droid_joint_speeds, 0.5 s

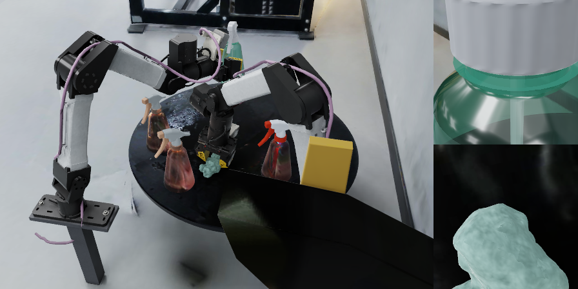R joints 52 110 72 -44 -1 64, 231 -12 32, 9 14 -99, -21 -97 -15, 42. L joints -35 107 67 36 5 1, 452 -22 239, 77 -64 -8, -64 -77 -1, 61. Camera -655 -185 838, 76 14 -64, 18 -98 0

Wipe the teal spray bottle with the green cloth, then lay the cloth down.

[0.01, 0.00, 0.01, -0.01, 0.01, 0.01, 0.61, 0.00, 0.00, 0.00, 0.00, 0.00, 0.00, 0.41]
